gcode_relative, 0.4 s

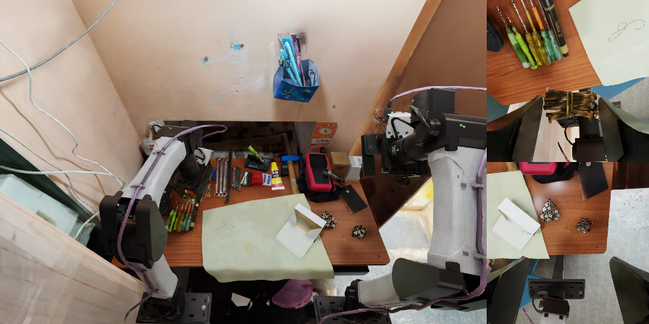R 274 -302 323, 50 1 -87, 1 -100 0, 87. L 291 228 170, 7 -2 -100, -30 -95 0, 60. Camera -106 42 824, 64 3 -77, 2 -100 -1

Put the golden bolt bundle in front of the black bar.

T2 G91 G1 X16.5 Y-42.8 Z-6.4 A0.1 B0.0 C8.9 S19.1
